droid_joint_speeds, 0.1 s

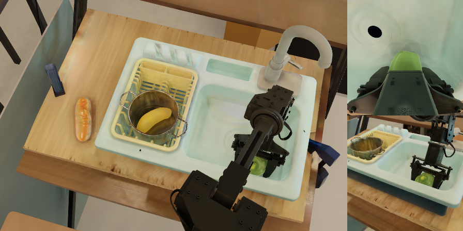R joints -13 22 2 -5 93 -9, 284 -82 32, -47 2 -88, -6 -100 1, 48. Camera 4 -12 768, 41 13 -90, 30 -95 0

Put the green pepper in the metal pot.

[0.03, -0.02, -0.08, 0.01, 0.08, 0.01, 0.91]
